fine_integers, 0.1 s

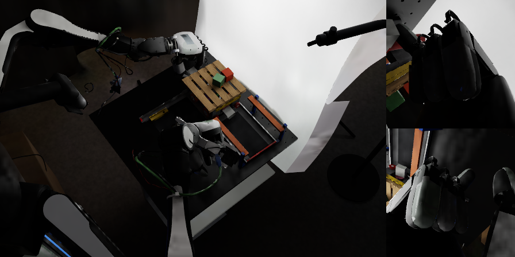R 349 -217 163, -31 -15 -94, -84 -42 35, 25, tips 37 97 70, 38 46 75, 23 74 6, 39 72 -7, 54 70 -20. L 596 130 45, 2 -65 -76, 99 -10 11, 27, tips 36 -100 74, 36 -46 77, 19 -74 13, 34 -73 0, 48 -73 -14. Camera 27 -540 1142, 33 39 -86, 76 -65 0
34931,-21661,16261,24089,-14846,-2661,2528,3656,9656,6975,3761,4598,7459,2308,7433,585,3874,7233,-684,5419,7040,-1951,59647,12955,4467,19084,16583,-5907,2709,3591,-9986,7368,3565,-4646,7659,1933,-7361,1344,3410,-7328,-49,4840,-7294,-1439

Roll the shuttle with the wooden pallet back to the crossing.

34917,-21669,16248,24087,-14825,-2642,3099,3657,9587,6964,3760,4606,7456,2308,7432,584,3873,7233,-686,5419,7040,-1952,59652,12952,4435,19068,16648,-5815,5379,3589,-10008,7373,3565,-4642,7660,1933,-7361,1344,3402,-7327,-57,4843,-7294,-1436
